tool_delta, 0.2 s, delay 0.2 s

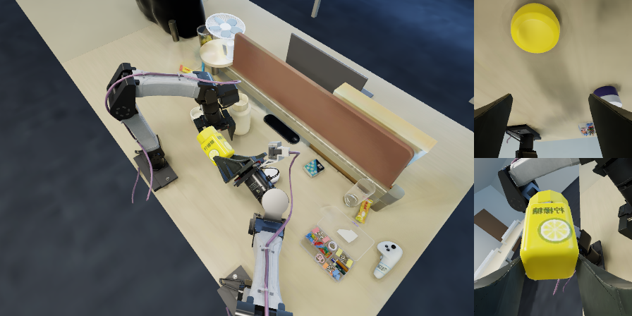R -40 552 328, -59 -25 77, 43 70 56, 54. L -73 760 526, 6 100 -7, 92 -3 40, 87. Camera 877, -1 86 51, 100 1 0

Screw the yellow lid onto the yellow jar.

R500500500500500500459 L516488530505510500501
